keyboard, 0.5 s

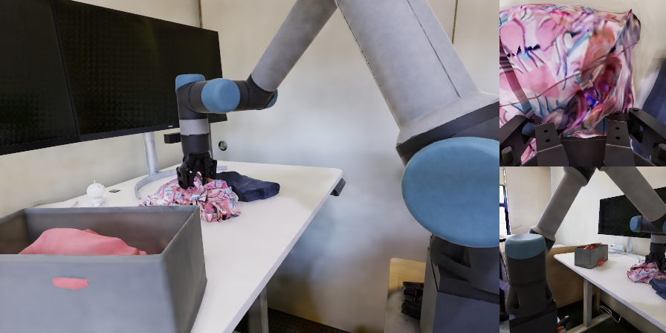R -150 240 774, 0 100 0, 65 0 76, 0. Camera 284, -1 23 97, 100 5 0

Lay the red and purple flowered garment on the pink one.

> r8 w1 x1
